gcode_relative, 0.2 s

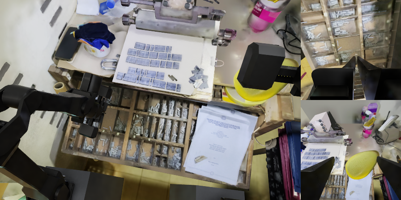R 283 -233 342, 80 -1 -60, -2 -100 -1, 86. L 289 192 -86, 26 -2 -96, 94 -20 26, 2. Camera 60 -24 614, 40 5 -92, 12 -99 0

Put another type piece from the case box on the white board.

T1 G91 G1 X0.0 Y0.0 Z0.0 A0.0 B0.0 C0.0 S86.0
T2 G91 G1 X-34.1 Y9.6 Z42.2 A2.1 B2.2 C-6.8 S0.0
